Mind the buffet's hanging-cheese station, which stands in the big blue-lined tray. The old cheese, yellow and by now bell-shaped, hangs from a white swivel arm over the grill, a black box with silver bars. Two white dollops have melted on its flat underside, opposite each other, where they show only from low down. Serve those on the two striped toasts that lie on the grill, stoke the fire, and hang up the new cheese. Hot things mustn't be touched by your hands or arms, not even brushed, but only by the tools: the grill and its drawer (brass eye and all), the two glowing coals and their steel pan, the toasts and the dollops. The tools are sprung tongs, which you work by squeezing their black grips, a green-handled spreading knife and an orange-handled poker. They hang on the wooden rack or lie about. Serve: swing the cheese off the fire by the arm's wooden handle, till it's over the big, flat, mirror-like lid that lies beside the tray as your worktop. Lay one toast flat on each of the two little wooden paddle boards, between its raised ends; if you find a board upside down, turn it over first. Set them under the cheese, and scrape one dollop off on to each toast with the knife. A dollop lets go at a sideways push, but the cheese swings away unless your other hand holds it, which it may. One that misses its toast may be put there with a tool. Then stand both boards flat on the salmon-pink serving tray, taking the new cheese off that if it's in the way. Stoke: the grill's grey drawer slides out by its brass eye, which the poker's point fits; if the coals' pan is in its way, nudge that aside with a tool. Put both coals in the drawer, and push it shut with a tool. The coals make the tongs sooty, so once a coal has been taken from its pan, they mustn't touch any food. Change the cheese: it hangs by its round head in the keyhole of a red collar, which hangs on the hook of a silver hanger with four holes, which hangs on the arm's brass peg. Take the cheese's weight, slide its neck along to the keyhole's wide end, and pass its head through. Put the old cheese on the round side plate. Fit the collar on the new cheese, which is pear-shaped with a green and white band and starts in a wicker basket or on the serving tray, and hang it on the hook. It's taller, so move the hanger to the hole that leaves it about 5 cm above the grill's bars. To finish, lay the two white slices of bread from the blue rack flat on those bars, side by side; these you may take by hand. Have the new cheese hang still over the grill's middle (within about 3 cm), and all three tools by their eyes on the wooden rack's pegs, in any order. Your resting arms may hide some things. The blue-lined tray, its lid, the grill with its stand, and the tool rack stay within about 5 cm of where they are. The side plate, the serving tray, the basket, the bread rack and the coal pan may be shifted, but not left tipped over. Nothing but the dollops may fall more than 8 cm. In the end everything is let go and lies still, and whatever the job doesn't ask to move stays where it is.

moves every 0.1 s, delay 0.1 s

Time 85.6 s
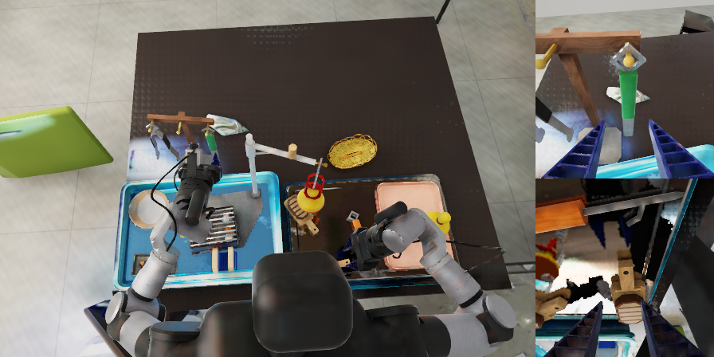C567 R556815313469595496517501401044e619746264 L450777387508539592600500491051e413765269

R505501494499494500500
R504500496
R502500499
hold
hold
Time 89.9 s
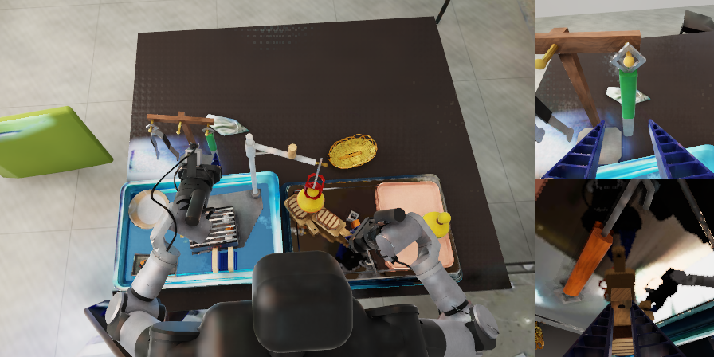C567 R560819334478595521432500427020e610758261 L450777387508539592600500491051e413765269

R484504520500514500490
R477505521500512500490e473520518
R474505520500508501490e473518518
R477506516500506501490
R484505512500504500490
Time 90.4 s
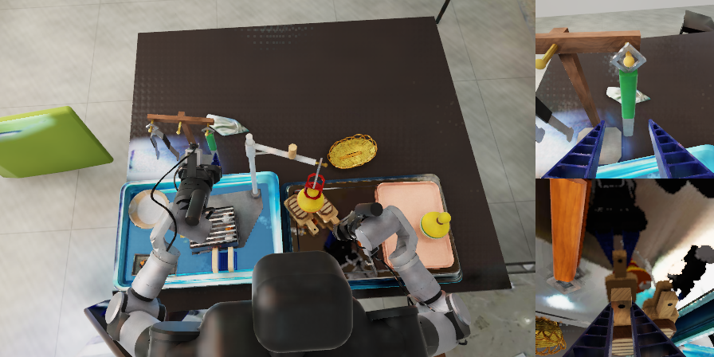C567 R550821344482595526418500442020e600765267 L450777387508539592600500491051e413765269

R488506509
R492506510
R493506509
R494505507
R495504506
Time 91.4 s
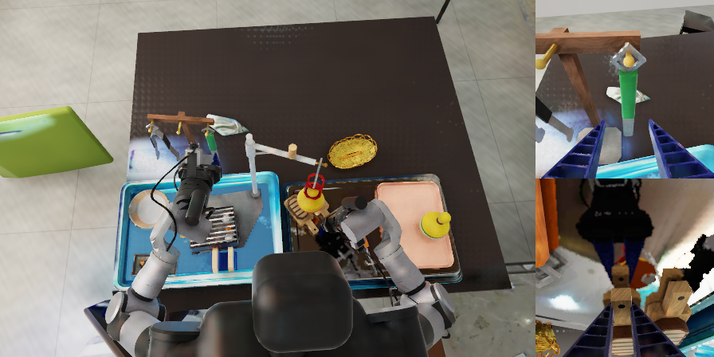C567 R545826350483595526417500444020e594767273 L450777387508539592600500491051e414765269

R499503499
hold
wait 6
L502503511
L504505522
L504506527
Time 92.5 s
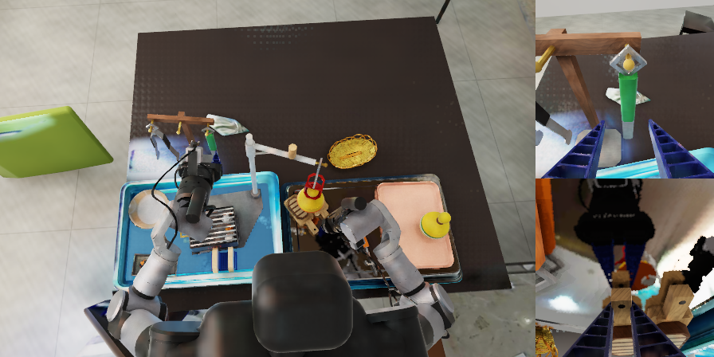C567 R545827349483595526417500444020e594768272 L451778391508539592600500491051e415764272

L503506527
L503506522
L502506518
L501504510500499501460
L500502503500499501460
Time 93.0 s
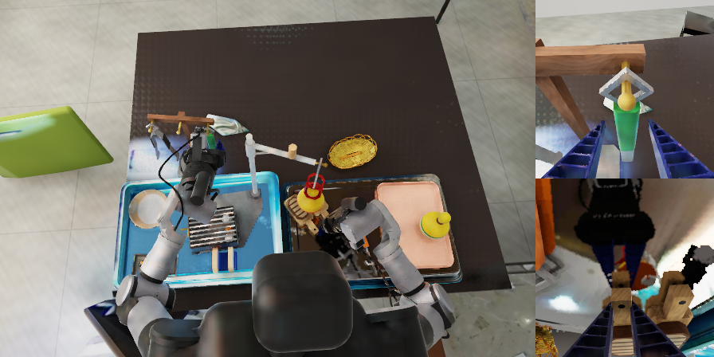C567 R545827349483595526417500444020e594768272 L452780402507539592600500492037e419763279

L500501500500500500463
L499501500500500500479
L499501500500500500479
L499501500500500500479
L499496499
L499491497
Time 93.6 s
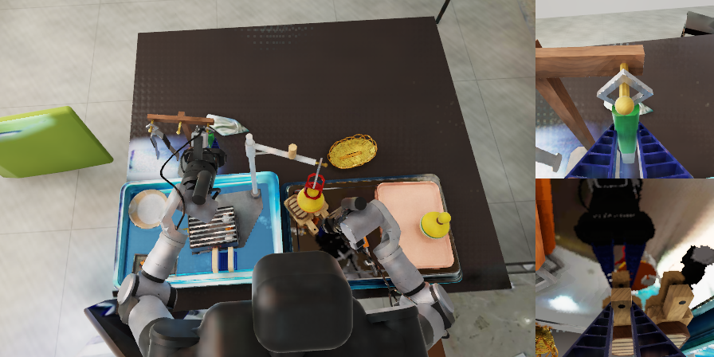C567 R545827349483595526417500444020e594768272 L452780402508539592600500492022e420763279

L498492491
L498495488
L498500487
L498500492
L498500493
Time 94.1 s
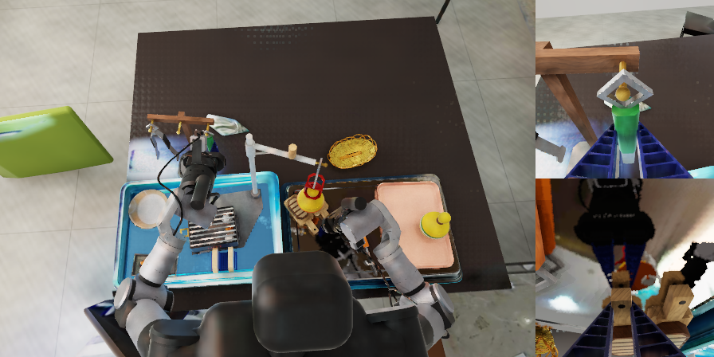C567 R545827349483595526417500444020e594768272 L452777397508539592600500491022e418763276

L497500493
L497500494
L497500494
L497500494
L498500494
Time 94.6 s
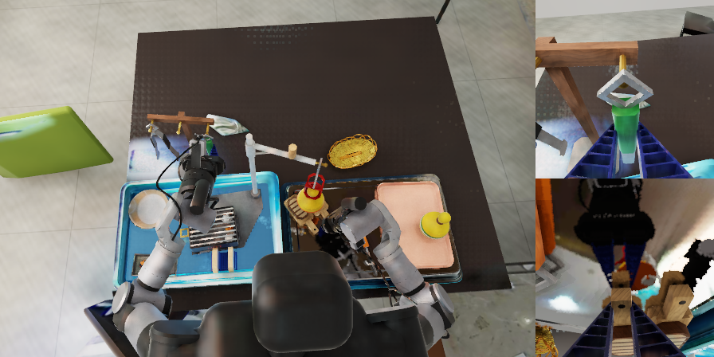C567 R545827349483595526417500444020e594768272 L452777394508539592600500491022e417764274

L498500495
L498500497
L497501499
L497501500
L498501500
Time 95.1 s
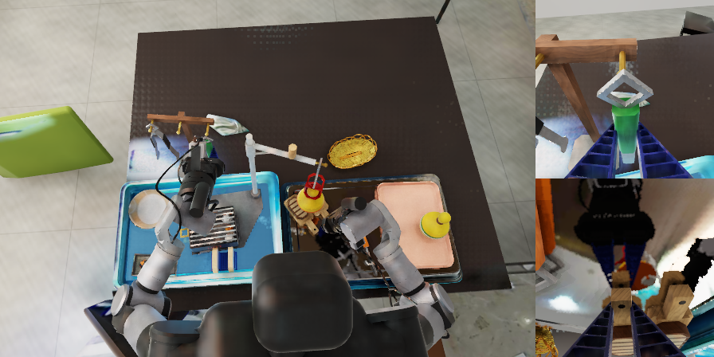C567 R545827349483595526417500444020e594768272 L451777393508539592600500492022e416764273

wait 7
R500500500500500500521
R500500500500500500521
R500500500500500500517
hold
hold
hold
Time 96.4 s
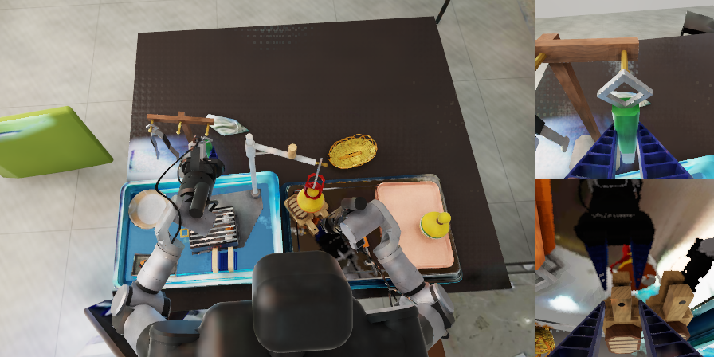C567 R545827349483595526417500444040e595767272 L451777392508539592600500492022e416764273

hold
R502488498
R503476496
R505467495501499499500
R505465494502498499500
R504471495507493498500
R504479495511489496500
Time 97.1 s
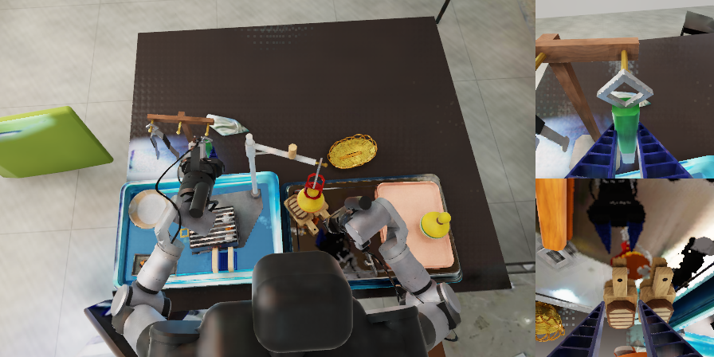C567 R546813347483594529420504440040e599765271 L451777393508539592600500492022e416764273

R503489494513488494506
R501495495513488494506
R499498493512487495509
R500497494513487495506
R501497493512488495508
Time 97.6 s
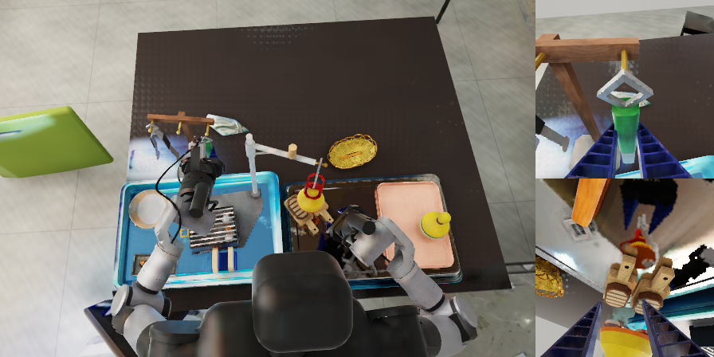C567 R547809345483586548437528427050e606762261 L451777393508539592600500492022e416764273

R500498492512488495506
R500498494513487494509
R500499493512487494506
R501498493512488494500
R501498493512488494500
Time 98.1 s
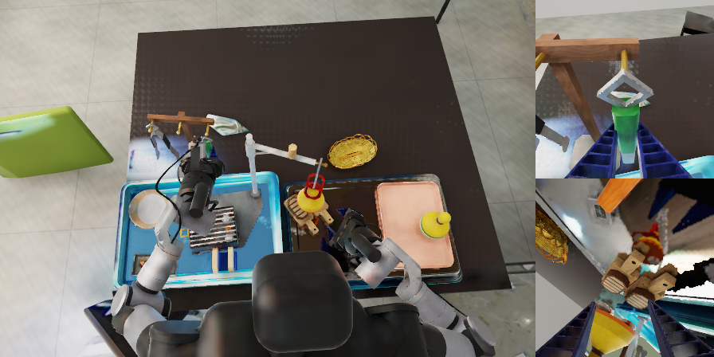C567 R547807343479574563459552425061e611757249 L451777393508539592600500492022e416764273

R500498494511487494500
R500498495511487494500
R501499496512488494500e504491481
R502500495512488493500e502492482
R502499498512489493500
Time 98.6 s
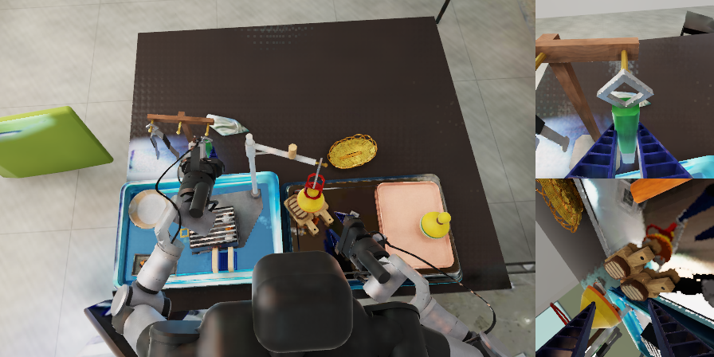C567 R546805340470561573483572433061e615751241 L451777393508539592600500492022e416764273

R502498499512489493500
R501499498511489493500
R502500498511489492500
R501499500512488491500
R501500500512489491500
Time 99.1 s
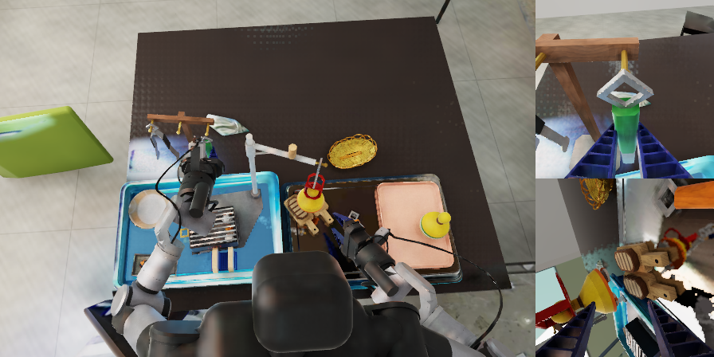C567 R546803341461548578508587451061e617747237 L451777392508539592600500492022e416764273

R501499501512489492505
R501500501511489492505
R502500501512489491509
R500498502512489491507
R501498503512489491510
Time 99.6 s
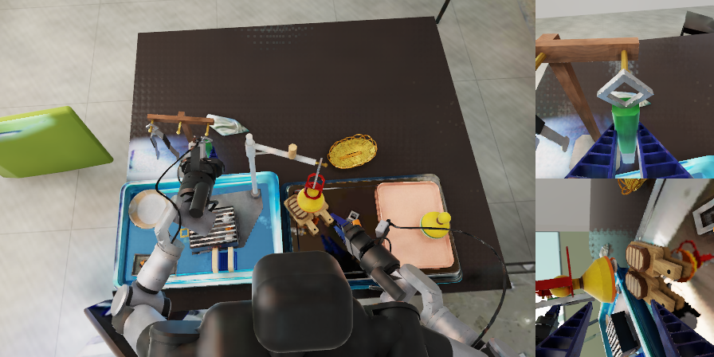C567 R546802341451537579530592475071e618746238 L451777393508539592600500492022e416764273

R501497504513489491507
R502497504513489491508
R501497504512490492505
R501497504512489492500
R501497504512489492500
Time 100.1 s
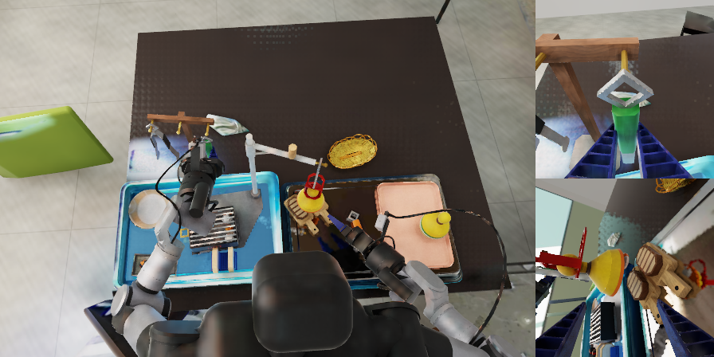C567 R545801342439527575546589505082e618747240 L451777393508539592600500492022e416764273

R502497506513489491500
R502496506513489491500
R501496507513489492500
R501496507512488493500
R501496508512488493500e503499521
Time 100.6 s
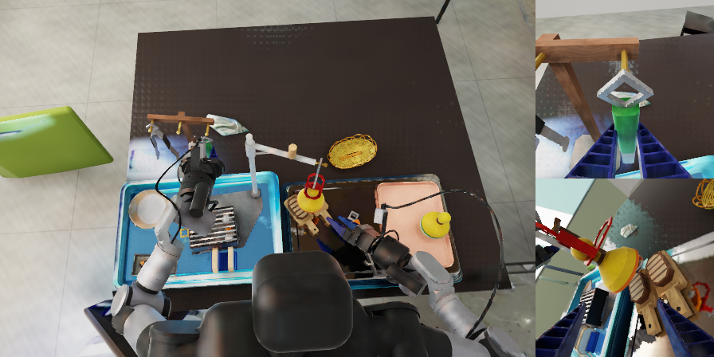C567 R545799343427521566554577535082e618748246 L451777393508539592600500492022e416764273

R501497508513488492500e503498522
R500498507512487493500
R500498508511487493500
R501497510511487493500
R500497510512487493500
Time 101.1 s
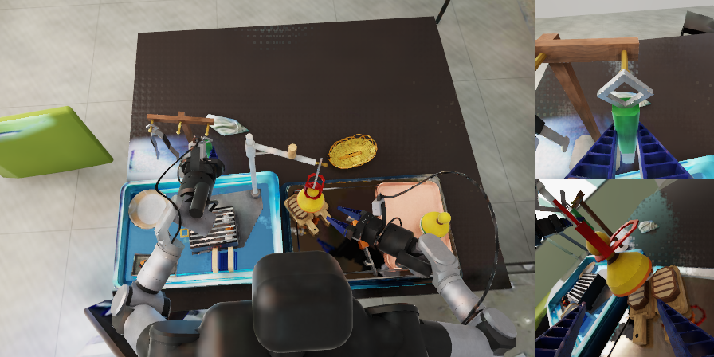C567 R544798347415517551550558564082e618748257 L451777393508539592600500492022e416764273

R501497511512487493505
R500497510511487494505
R500497511511487494506
R499497511512487494500
R500496511512487494506
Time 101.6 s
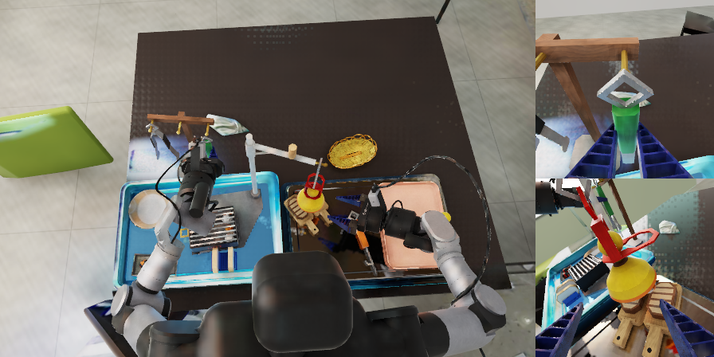C567 R544797351407519532537536586089e615749271 L451777393508539592600500492022e416764273

R500496511511487494500
R500497511511487494506
R499497511511487494500
R500497507507493497500
R500497507506494497500
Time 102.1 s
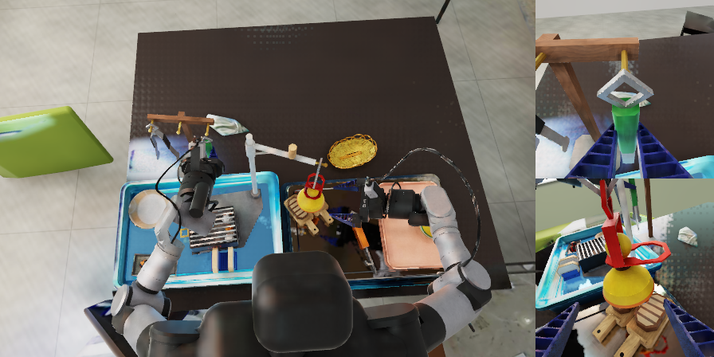C567 R544795355404524515519516597097e609747285 L451777393508539592600500492022e416764273

R500498506507491496500
R499496509507491496500
R500497508507492496507
R500498507508492496507e489488522
R499497506506493497500e491488518
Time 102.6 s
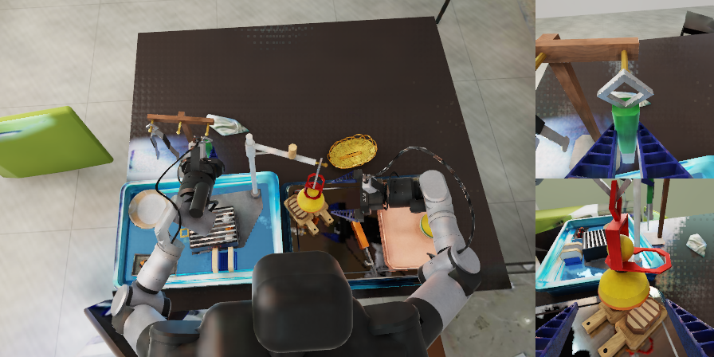C567 R543795357404529503504502600103e604745294 L451777393508539592600500492022e416764273

R501499503502497498500
hold
hold
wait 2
R489506500
R479511500
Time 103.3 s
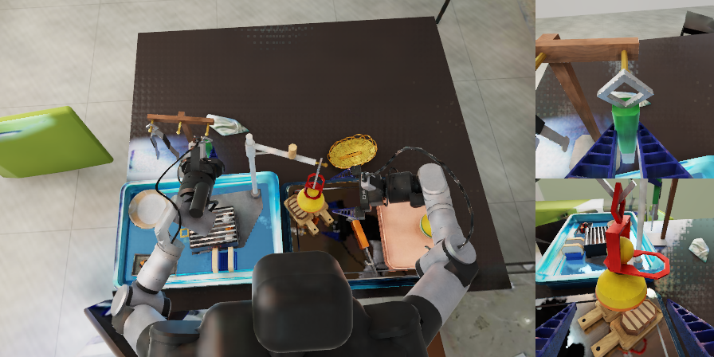C567 R542795359405531502502500600103e601743297 L451777393508539592600500492022e416764273

R474513498
R478511499
R482509499
R486507499
R489506499e499499502
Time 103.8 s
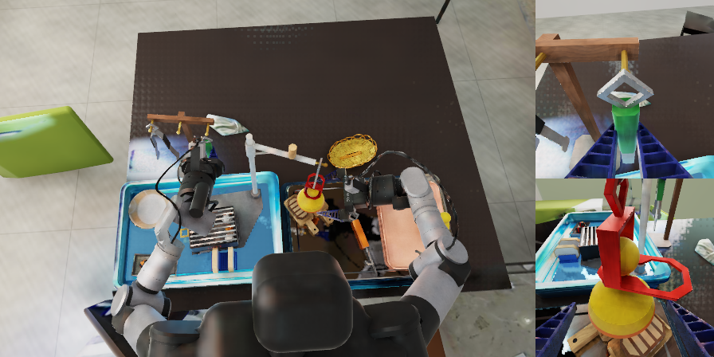C567 R531800358405530501501500600103e599746297 L451777393508539592600500492022e416764273

R491505500e500498502
R495503500
R495501501
R494501501
R494502500
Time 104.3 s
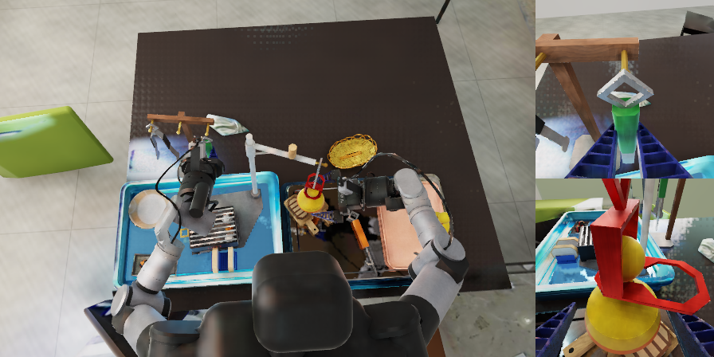C567 R528802358405530501501500600103e598747298 L451777393508539592600500492022e416764273

R494503501
R494503501
R496501501500500499495
R499500501501500499495
R501499500501500500490
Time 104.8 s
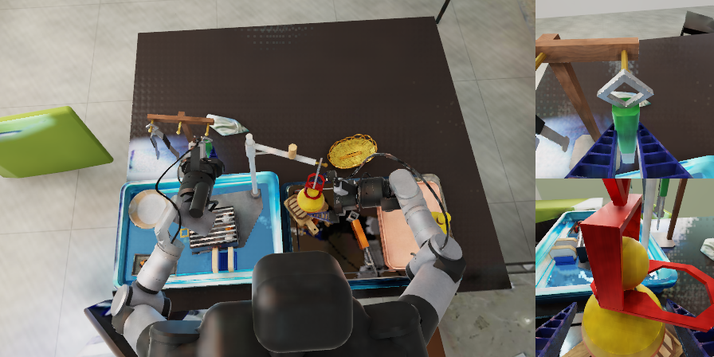C567 R525803358405531501501500600099e597747298 L451777393508539592600500492022e416764273

R502500501500500500490
R501500501500500500490
R500499501500500500490
R499499501500500500490
R500499501500500500490
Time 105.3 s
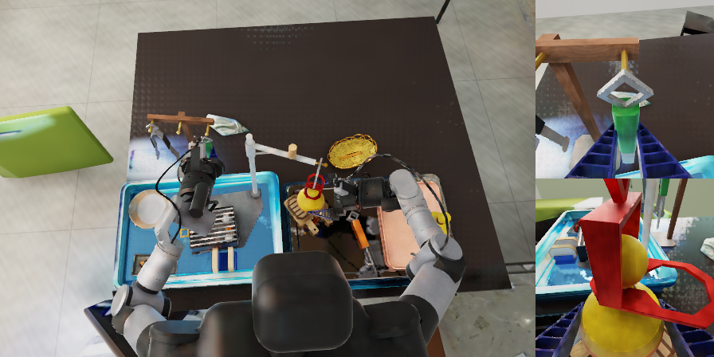C567 R526803358405531501501500600084e597747298 L451777393508539592600500492022e416764273

R500499501500500500495
R500499501500500500495
R499499501500500500495
R499499500500500500505
hold
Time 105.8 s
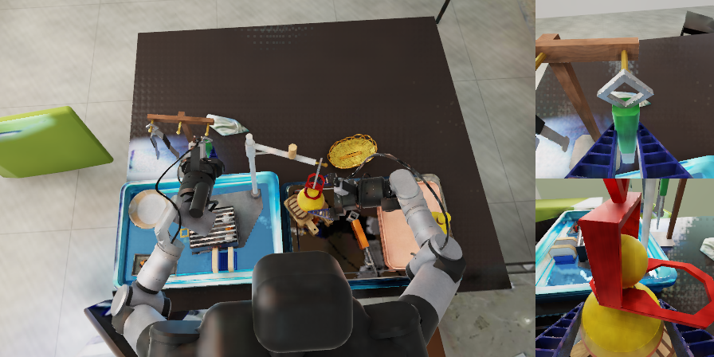C567 R526803358405531501501500600084e597747298 L451777393508539592600500492022e416764273

hold
hold
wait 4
Le489490504
Le478480507
L501498501e477475510
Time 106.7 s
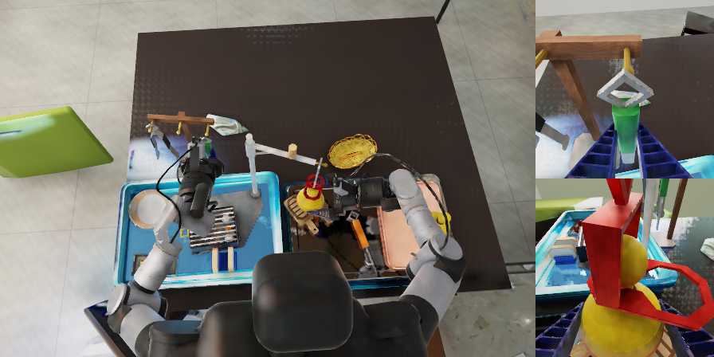C567 R526803358405531501501500600084e597747298 L451778392507539592600499493022e412760274

L502498500e479473511
L502499500e481472511
L503499500e484471512
L503498501e486470513
L502498501e488468513
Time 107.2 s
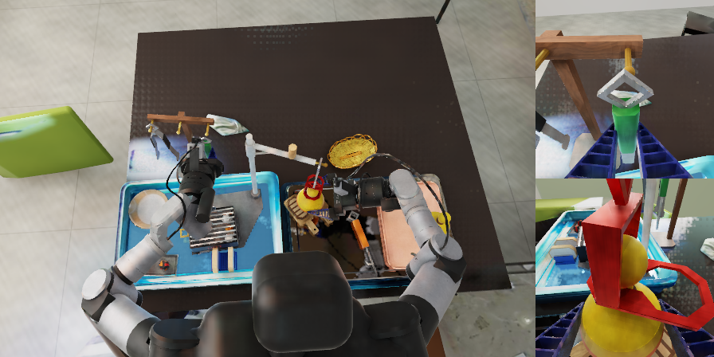C567 R526803358405531501501500600084e597747298 L451778392507539592600499493022e403747279

L502499501e492475511
hold
hold
hold
hold
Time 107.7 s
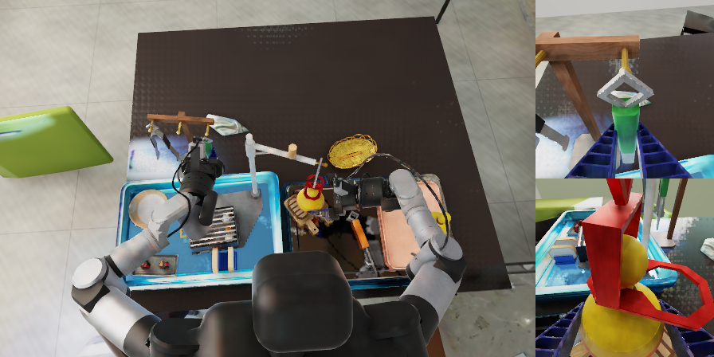C567 R526803358405531501501500600084e597747298 L451777393507539592600500492022e400740282

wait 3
L504499488497496495490
L509498477495492491490
L515498469494491489490
L517500467493490487490
L517500467493489486490
L517500467493489487490
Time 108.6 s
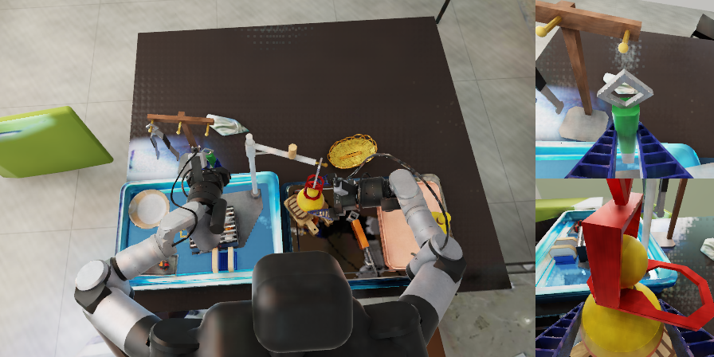C567 R526803358405531501501500600084e597747298 L456777378499548588597480512022e402743282

L517502468493489487490
L517503471493489486490
L516506474493489486490
L516507476493489487490
L515511478493489487490
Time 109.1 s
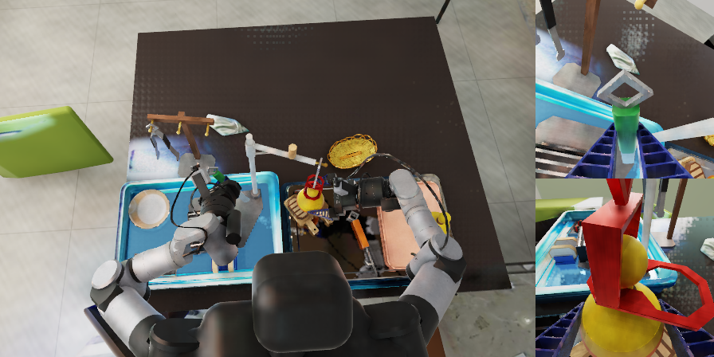C567 R526803358405531501501500600084e597747298 L464779364494560580585461536022e410751283

L515512481493489486490
L514514483492489486490
L514515484492489487490
L513516484492488487490e513509501
L514517484492488487490e511507500
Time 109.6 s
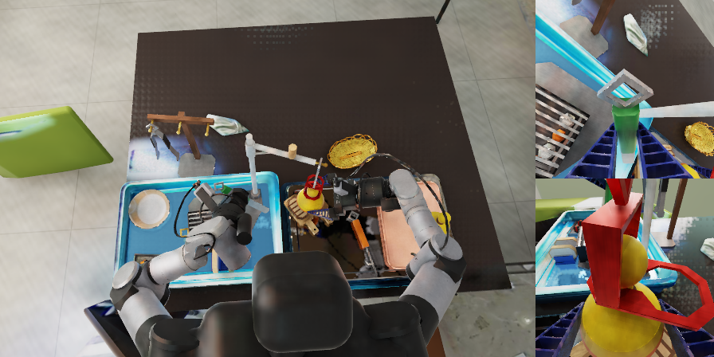C567 R526803358405531501501500600084e597747298 L471786355494571570562448558022e419759283

L514515486493489487490
L514516485493489487490
L512517484492488487490
L513516484492488487490e508508495
L513516485492488486490e505506495
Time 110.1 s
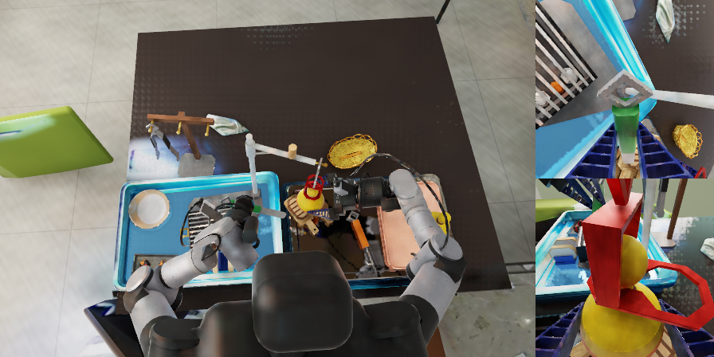C567 R526803358405531501501500600084e597747298 L478793348498580559534444576022e425764281

L514516485493489487490
L514516485492489487490
L514516485492489487490
L514516485493488486490e501506490
L514516484493488486490e498505490
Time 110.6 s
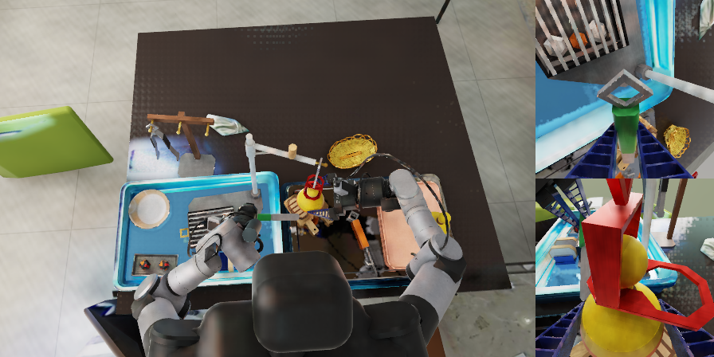C567 R526803358405531501501500600084e597747298 L486801341508587549502450587022e429769276

L512516484492489488490
L514515484492489487490
L509509490495493492490
L507508491496495493490e496501494
L508509491496493492490e495501493
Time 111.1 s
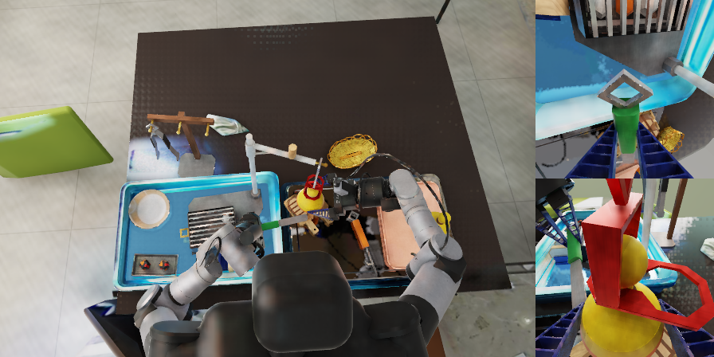C567 R526803358405531501501500600084e597747298 L491806336517589543479461590022e429772270

L506510490495494493490
L506507493497496495490
L505505494498496496490
L505505494497497496490e497500497
L505504494497497496490e495499499
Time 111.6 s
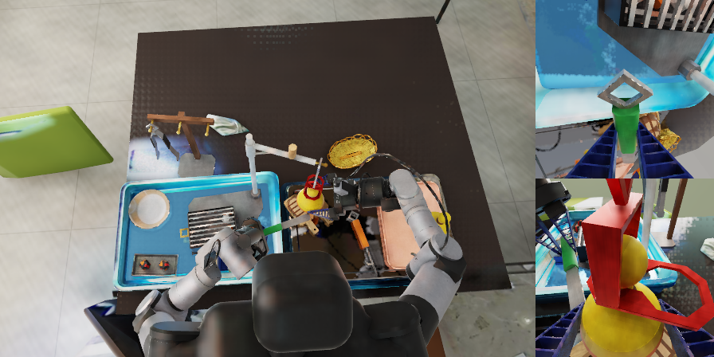C567 R526803358405531501501500600084e597747298 L494810332522589539468469589022e429773267

L503504496498497497490
L505504496498498496490
L504505495498497496490
L503503496498498497490
L502501497e497499500
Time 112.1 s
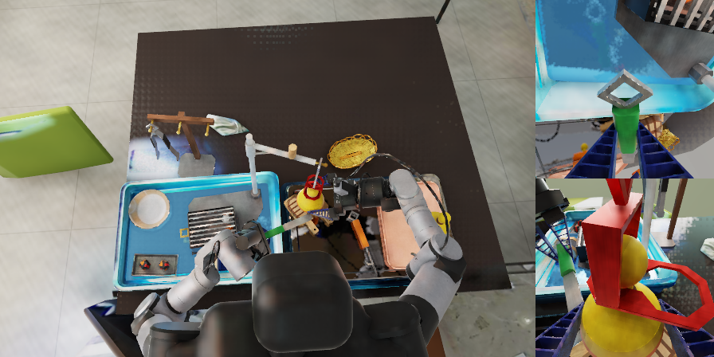C567 R526803358405531501501500600084e597747298 L495812331525589538462473589022e428773266

Le497498502
hold
hold
hold
L510500504
L519500510
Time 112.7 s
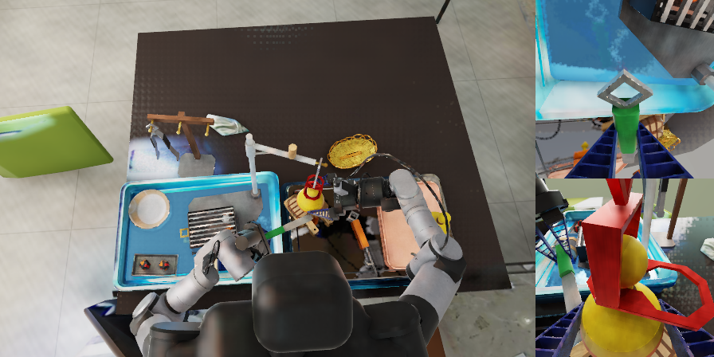C567 R526803358405531501501500600084e597747298 L497812331525589537462474589022e429773268

L525499514
L526500515
L521498514e513492524
L515497513e506489523
L505496512
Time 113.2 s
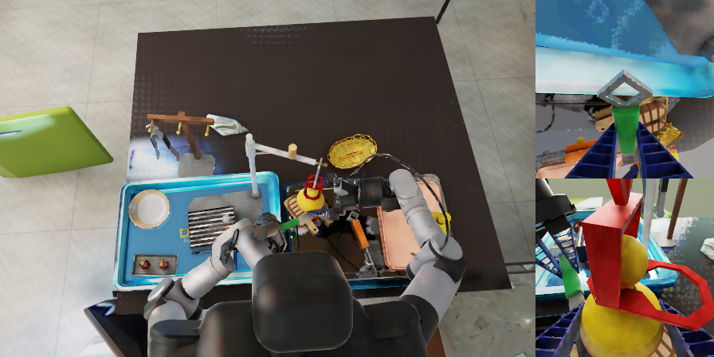C567 R526803358405531501501500600084e597747298 L508811338525589537462474589022e436771276

L500496508
L498498506
L497499506e493493509
L497500506e492491510
L496500507
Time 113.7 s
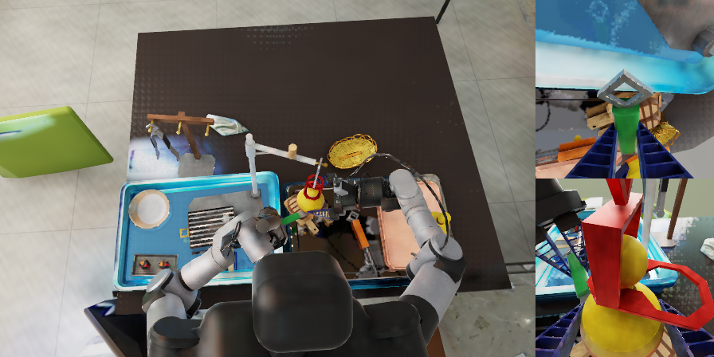C567 R526803358405531501501500600084e597747298 L507810342525589537462474589022e435768281

L497500506
L497500507
L497500507
L496500506
L497500506
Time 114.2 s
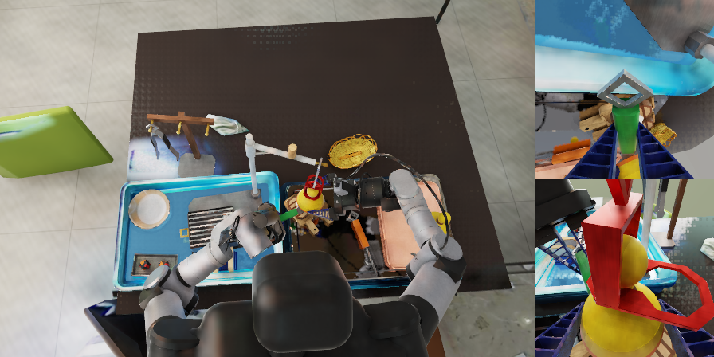C567 R526803358405531501501500600084e597747298 L506810345525589537462474589022e434767283

L498500506
L498500504e497495505
L498499504e496495505
L498500505
L498500504
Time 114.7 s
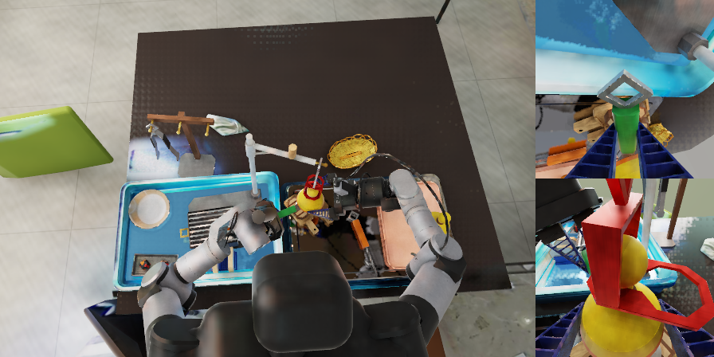C567 R526803358405531501501500600084e597747298 L505810347525589537462474589022e433765284

L498500502
hold
hold
hold
R500500500500500500521 L489500495
R500500500500500500521 L478501490
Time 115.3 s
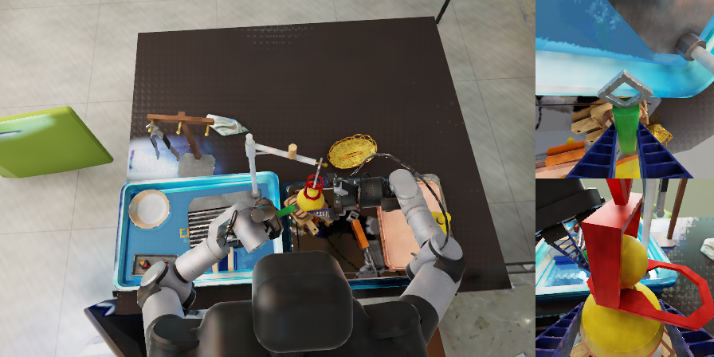C567 R526803358405531501501500600091e597747298 L503810347525589537462474589022e430765283

R512496500500500500513 L471502486
R523493500 L470501485
R531492501 L468500486501500501490
R531491500 L467500487501501502490
R532492499498503496500 L468495493502505505490
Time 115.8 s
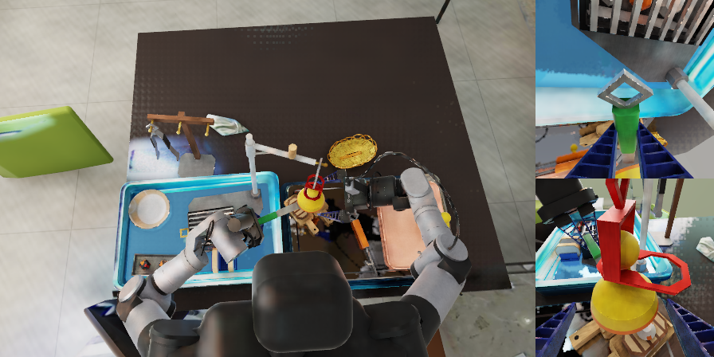C567 R537800357405531501501500600103e602744296 L487810341524589538463472589022e418763276

R531495497495506493500 L468491500505507509490
R522501492493508490500 L473486508507509511490
R513505491491509488500e529474482 L478484512507511513490
R508507488491508488495e524472486 L481483515507512513490
R507508488491508488495 L482484514507512513490
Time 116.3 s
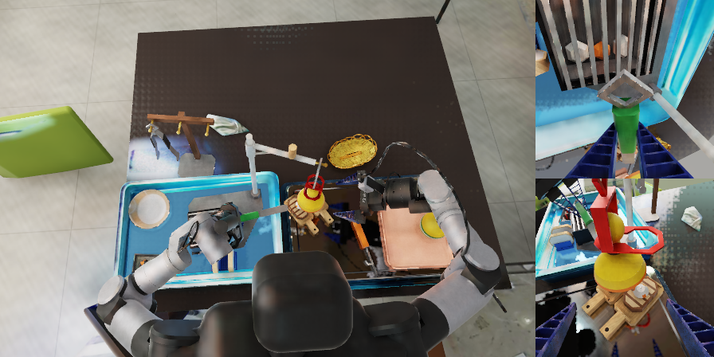C567 R548799356413548511519512597102e614733290 L473804345513589544487457589022e409756276

R507508488491508488491 L482484514507512513490
R508508488491509488494 L482483515507512514490
R508506490491509487492 L481483515507511514490
R508506490491508487495 L482484515507511513490
R507505491491508488493 L483485515507512513490
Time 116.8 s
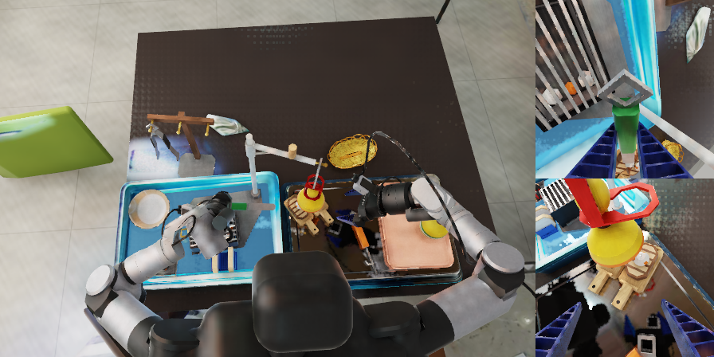C567 R553803351429569515540522589089e620721287 L463795352502584554518447583022e404747281

R508506491491509488495 L484484515507512513490
R508506491492509488493 L485485515507511513490
R508506491491509488495 L486486516507511513490
R509506491491509488493 L488488516507512514490
R509505492491508488495 L488489516507512514490
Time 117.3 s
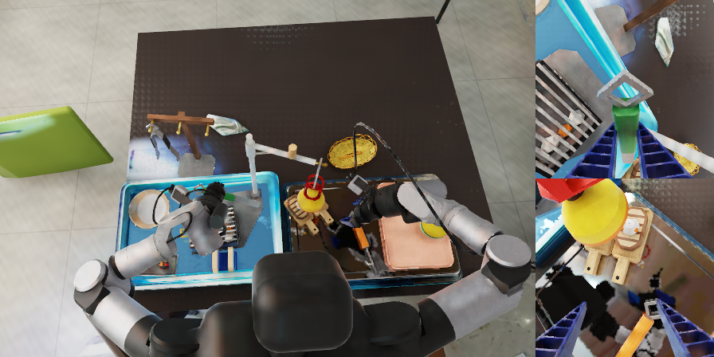C567 R558806347449585513561525575079e619713289 L455788361496576564548445568022e401740283

R509505491491508487493 L490490515507512513490
R508505492491508487495 L491491516507511513490
R508506491491509488493 L493492516507511513490
R509506492491509488495 L495493515507511513490
R509506491491508488493 L496494516507511513490
